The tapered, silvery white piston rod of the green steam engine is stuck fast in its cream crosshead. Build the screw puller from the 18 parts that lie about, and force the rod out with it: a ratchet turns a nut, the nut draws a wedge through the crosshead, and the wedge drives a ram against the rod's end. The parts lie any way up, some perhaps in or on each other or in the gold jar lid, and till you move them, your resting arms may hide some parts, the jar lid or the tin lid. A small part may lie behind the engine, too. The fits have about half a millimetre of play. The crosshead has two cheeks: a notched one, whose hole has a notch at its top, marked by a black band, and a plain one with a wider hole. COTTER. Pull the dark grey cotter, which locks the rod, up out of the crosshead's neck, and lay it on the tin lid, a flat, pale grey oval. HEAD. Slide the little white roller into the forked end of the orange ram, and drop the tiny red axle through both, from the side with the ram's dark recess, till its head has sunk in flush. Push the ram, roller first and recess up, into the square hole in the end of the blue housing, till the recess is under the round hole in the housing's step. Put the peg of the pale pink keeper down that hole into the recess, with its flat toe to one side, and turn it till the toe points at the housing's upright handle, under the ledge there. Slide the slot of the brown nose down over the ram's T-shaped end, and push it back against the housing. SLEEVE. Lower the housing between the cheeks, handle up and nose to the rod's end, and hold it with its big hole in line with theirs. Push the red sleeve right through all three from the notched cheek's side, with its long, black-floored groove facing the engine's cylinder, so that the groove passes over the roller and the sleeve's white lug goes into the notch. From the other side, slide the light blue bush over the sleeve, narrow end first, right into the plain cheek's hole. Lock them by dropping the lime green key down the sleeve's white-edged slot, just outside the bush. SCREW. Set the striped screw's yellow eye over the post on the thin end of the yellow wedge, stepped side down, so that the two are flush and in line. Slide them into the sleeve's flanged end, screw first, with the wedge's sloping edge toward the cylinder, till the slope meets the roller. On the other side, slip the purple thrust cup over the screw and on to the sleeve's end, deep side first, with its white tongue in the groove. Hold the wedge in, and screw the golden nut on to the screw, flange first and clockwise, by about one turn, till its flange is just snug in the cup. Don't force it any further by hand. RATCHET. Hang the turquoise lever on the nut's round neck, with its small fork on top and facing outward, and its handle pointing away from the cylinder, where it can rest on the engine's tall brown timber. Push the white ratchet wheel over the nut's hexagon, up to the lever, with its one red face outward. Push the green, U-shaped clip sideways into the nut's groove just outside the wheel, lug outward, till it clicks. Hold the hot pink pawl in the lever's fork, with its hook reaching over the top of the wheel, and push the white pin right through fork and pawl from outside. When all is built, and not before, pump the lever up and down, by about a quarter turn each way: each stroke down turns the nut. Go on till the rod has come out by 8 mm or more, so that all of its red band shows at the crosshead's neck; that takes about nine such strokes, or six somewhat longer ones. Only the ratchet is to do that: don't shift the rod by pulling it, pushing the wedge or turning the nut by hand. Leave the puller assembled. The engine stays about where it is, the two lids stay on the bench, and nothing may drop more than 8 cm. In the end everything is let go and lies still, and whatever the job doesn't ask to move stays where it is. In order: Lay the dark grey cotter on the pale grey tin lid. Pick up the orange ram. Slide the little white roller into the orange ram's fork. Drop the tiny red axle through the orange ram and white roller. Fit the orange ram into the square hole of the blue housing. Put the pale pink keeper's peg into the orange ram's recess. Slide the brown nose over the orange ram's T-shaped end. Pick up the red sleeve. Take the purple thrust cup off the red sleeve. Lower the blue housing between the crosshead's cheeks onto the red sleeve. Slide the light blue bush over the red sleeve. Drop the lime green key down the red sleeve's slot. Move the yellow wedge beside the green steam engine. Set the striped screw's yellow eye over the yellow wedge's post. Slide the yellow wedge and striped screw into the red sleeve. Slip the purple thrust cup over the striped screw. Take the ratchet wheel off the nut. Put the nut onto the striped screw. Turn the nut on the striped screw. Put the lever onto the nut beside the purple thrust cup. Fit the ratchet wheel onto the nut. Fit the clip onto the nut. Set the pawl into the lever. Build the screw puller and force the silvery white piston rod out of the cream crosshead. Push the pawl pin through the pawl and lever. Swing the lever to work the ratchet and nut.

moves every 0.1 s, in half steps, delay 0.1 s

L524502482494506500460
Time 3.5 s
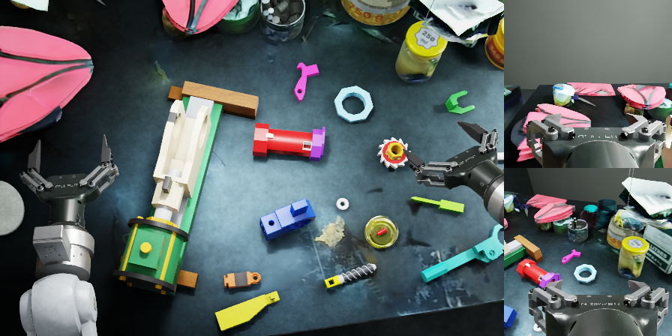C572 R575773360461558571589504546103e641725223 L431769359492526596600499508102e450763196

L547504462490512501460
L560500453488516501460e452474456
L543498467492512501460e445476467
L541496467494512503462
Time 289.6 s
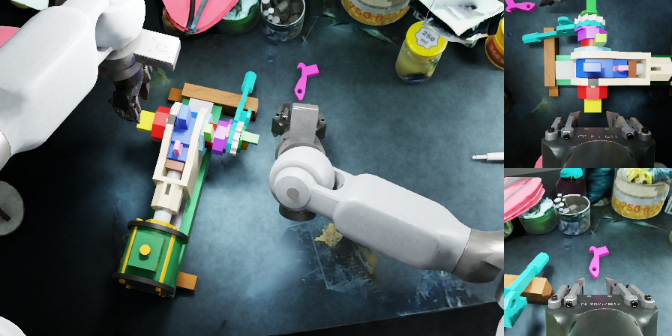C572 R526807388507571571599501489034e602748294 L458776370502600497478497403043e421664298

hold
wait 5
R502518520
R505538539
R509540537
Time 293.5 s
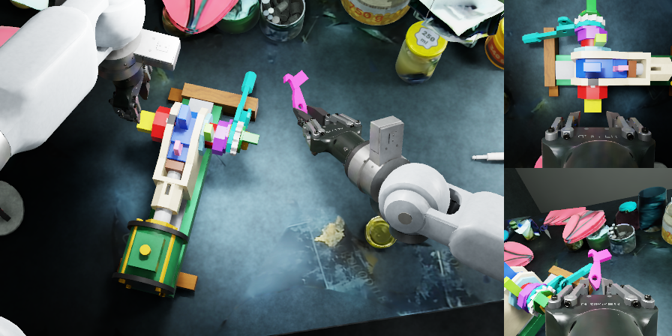C572 R524778369445551566584534543020e641722276 L458776370502600497478497403043e421664298

R508514398510456529490e548432448
R510532401510456527490
R514554407510456527490
R512570407508456527490
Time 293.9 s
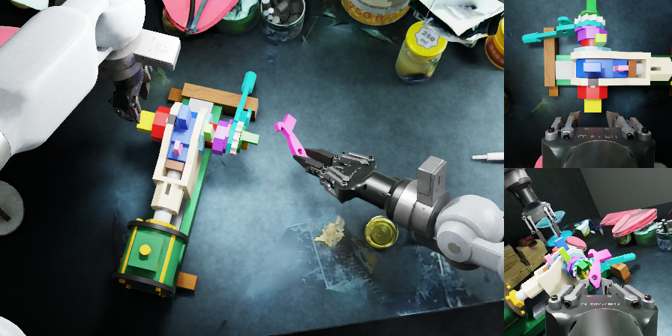C572 R523779351419532549558544569020e649713268 L458776370502600497478497403043e421664298

R514584429508464523490
R510588447506470519490
R509582465503480512490
R507570483503486508490
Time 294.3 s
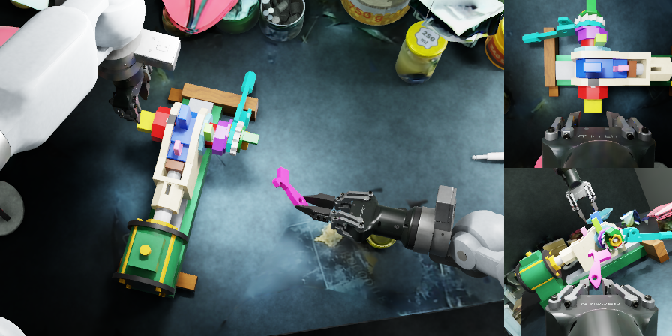C572 R523794334404513525528547584020e644723267 L458776370502600497478497403043e421664298

R504538494504492504490
R504516504
R502502504
hold
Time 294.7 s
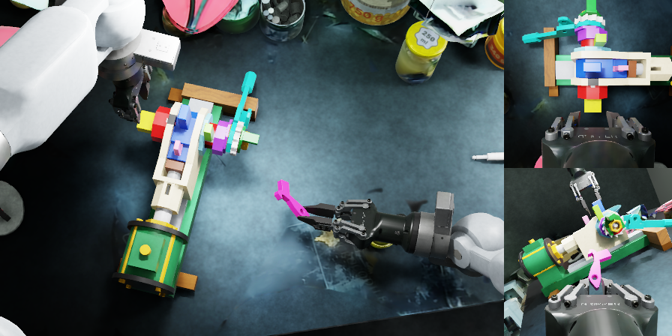C572 R524799333403511521524547585020e640729268 L458776370502600497478497403043e421664297

hold
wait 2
L514476453495484494479
L528454408489466487479
L541446389487458483485
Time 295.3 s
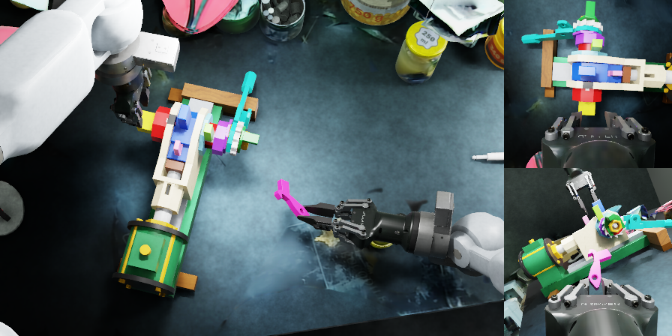C572 R524799333403511521524547585020e640729268 L459773364505600495487496401032e418663295

L554456386485456483500
L557466398486456481500
L556474410486454481500
L555484422486452481500e507414468
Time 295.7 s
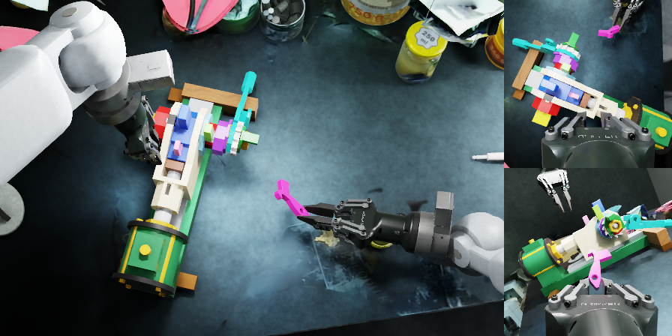C572 R524799333403511521524547585020e640729268 L471763342525596489525483405023e405656283

L546490432485454485500
L541500441483452487500
L545506444483452485500e504458478
L544510453485452485500e494480479
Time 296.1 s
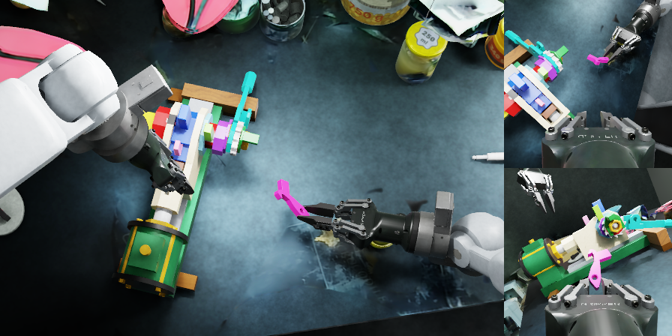C572 R524799333403511521524547585020e640729268 L481762332539592490551470419023e405646278

L546514458483452485500
L547518466483452483500
L551522470483452483500
L552526478483452483500e505498506
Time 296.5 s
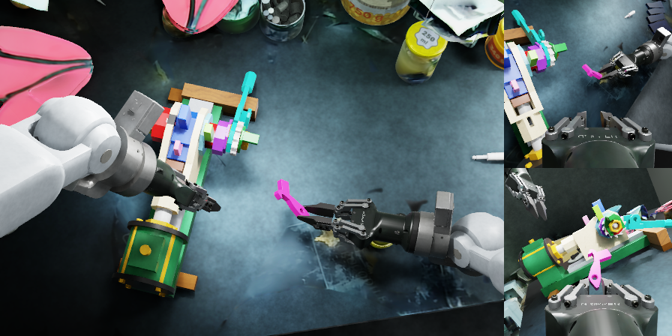C572 R524799333403511521524546585020e640729268 L490764326552585498571455446023e402646275

L551532486483452483500e513500515
L544540500485452485500
L546546506485452483500
L543554520483452483500
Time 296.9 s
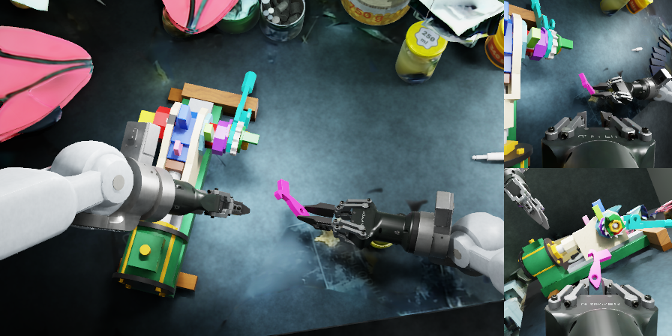C572 R524799333403511521524546585020e640729268 L502772327563577512578439484023e402652278

L541558534483452483500
L530554545487462487500e485596517
L520548546491470489500e479598506
L514538551495474490500
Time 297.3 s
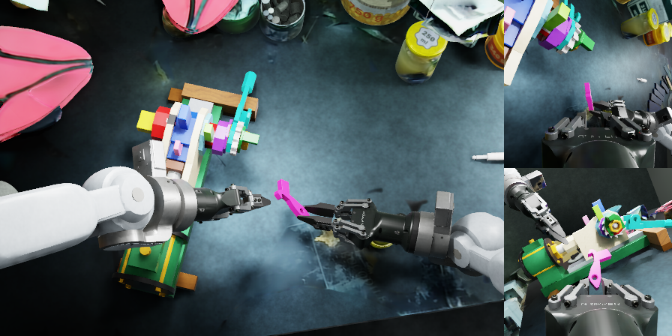C572 R524799333403511521524546585020e640729268 L509782333565573522573432510023e401665282

L510538545495480492500
L506522529498490496500e494548500
L499508512e489530491
L500498504
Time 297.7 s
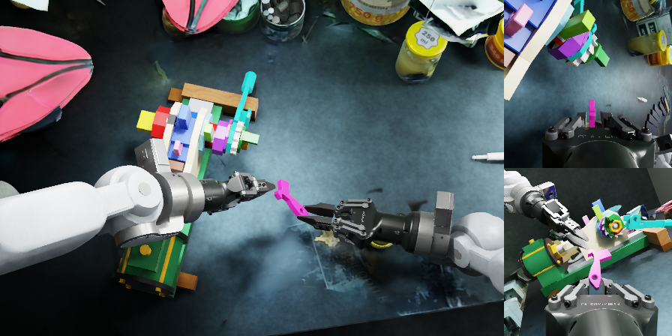C572 R524799333403511521524546585020e640729268 L510788340566570528568429519023e401676284

hold
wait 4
L512514505
L521526510
L523528510e504554504
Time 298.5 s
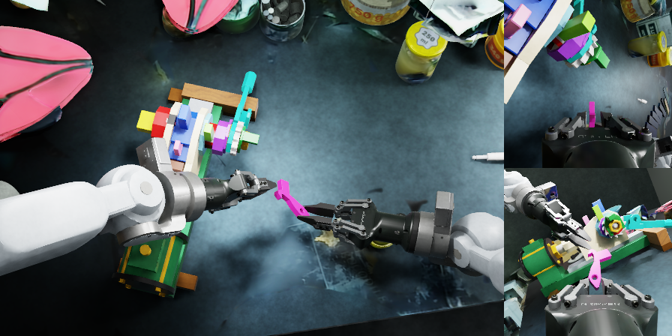C572 R524799333403511521524546585020e640729268 L512789341565570528568429519023e401678284

L513518509e491556489
L509514509
L511512509
L511512507e499538494
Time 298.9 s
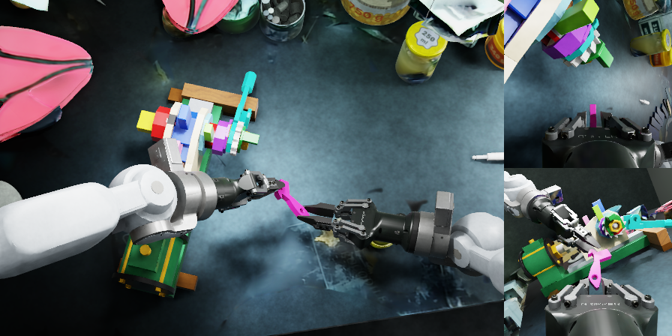C572 R524799333403511521524546585020e640729268 L515793342566570528568429520023e401686284

L510510505e493544487
L508510505
L509510507
L509510507e500532494
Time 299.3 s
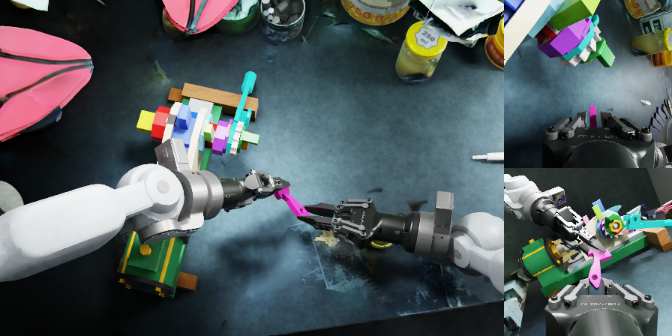C572 R524799333403511521524546585020e640729268 L517795343566570528568429520023e401692283

L506506504e495534488
hold
hold
L498500500500498500478
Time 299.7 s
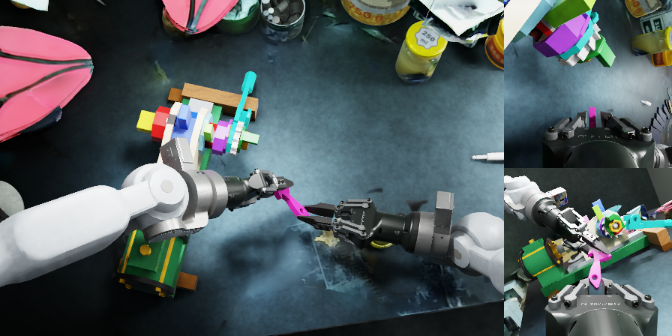C572 R524799333403511521524546585020e640729268 L519796344566570528568429519023e401697282

L498502500500498500478
L500500498500500500486
L502498498500500500491
L502498498500500500491
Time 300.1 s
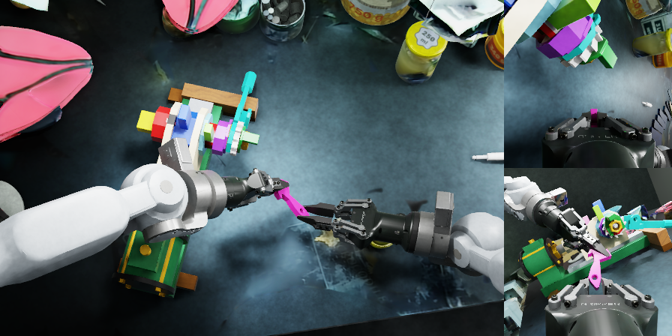C572 R524799333403511521524546585020e640729268 L518797344565570528568429520010e401697282

L502498498500500500491
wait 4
R500500500500502500514
R500500500500502500509
R500500500500500500507
L498502504
L498502504
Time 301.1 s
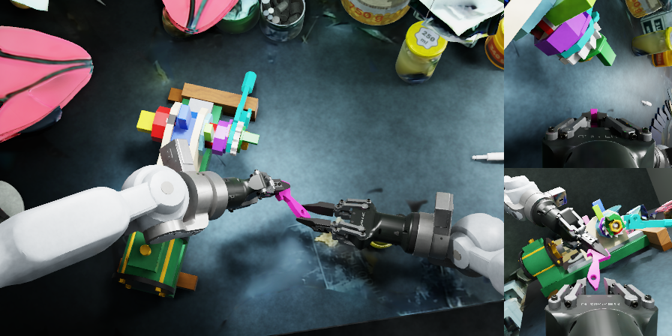C572 R524799333403511522524547585028e641729268 L519796343565570528568429520010e401697282

L498502504
R520496496
R535494493
R539498491
